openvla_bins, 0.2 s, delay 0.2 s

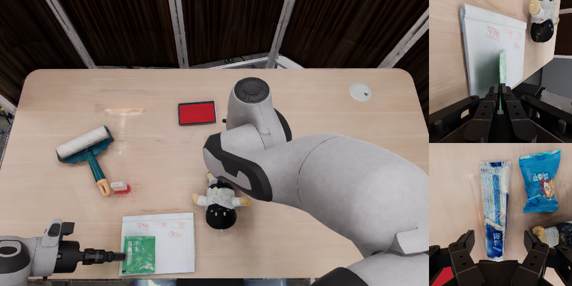R 72 15 881, 0 37 93, -19 91 -36, 68. L -257 307 793, 84 20 51, 55 -31 -78, 3. Camera 901, 0 -37 -93

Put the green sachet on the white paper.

125 129 138 128 128 128 206 121 128 128 128 128 128 84
